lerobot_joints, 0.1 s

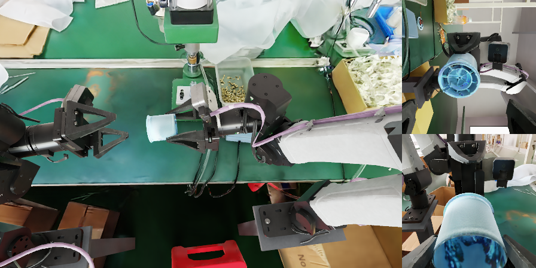R joints 32 84 19 60 -58 -4, 194 -25 192, 2 100 -5, 100 -2 -1, 51. L joints -17 76 13 62 69 -87, 200 86 200, 8 -100 -1, -2 -1 100, 75. Camera -9 -54 580, 42 -6 -90, -11 -99 2
{"right_j1.pos": 31.6, "right_j2.pos": 83.5, "right_j3.pos": 19.0, "right_j4.pos": 59.6, "right_j5.pos": -57.5, "right_j6.pos": -3.6, "right_grip.pos": 57, "left_j1.pos": -16.6, "left_j2.pos": 75.8, "left_j3.pos": 12.7, "left_j4.pos": 61.5, "left_j5.pos": 68.6, "left_j6.pos": -87.1, "left_grip.pos": 84}

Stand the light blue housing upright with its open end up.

{"right_j1.pos": 34.9, "right_j2.pos": 78.1, "right_j3.pos": 24.7, "right_j4.pos": 33.9, "right_j5.pos": -50.6, "right_j6.pos": -11.9, "right_grip.pos": 54, "left_j1.pos": -9.2, "left_j2.pos": 61.4, "left_j3.pos": 11.5, "left_j4.pos": 32.8, "left_j5.pos": 66.8, "left_j6.pos": -72.5, "left_grip.pos": 84}
